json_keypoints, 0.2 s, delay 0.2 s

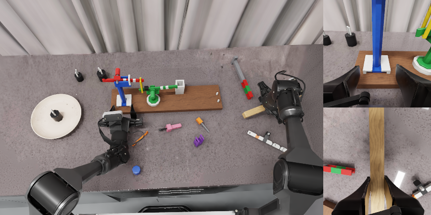R 385 -399 77, 24 -20 -95, -93 -34 -16, 22. L 405 150 49, 94 1 -33, 1 -100 1, 64. Camera 2 9 852, 45 -1 -89, -3 -100 0
{"right": {"points": [356.5, -374.9, 191.1, 404.6, -391.9, 80.5, 365.9, -406.1, 73.8]}, "left": {"points": [291.7, 148.7, 89.2, 405.5, 107.9, 49.8, 404.4, 191.9, 49.0]}}

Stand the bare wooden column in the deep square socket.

{"right": {"points": [334.1, -327.4, 208.2, 388.4, -329.0, 100.7, 372.0, -339.1, 94.5]}, "left": {"points": [277.5, 155.5, 102.2, 390.7, 122.3, 65.1, 392.0, 182.1, 63.7]}}
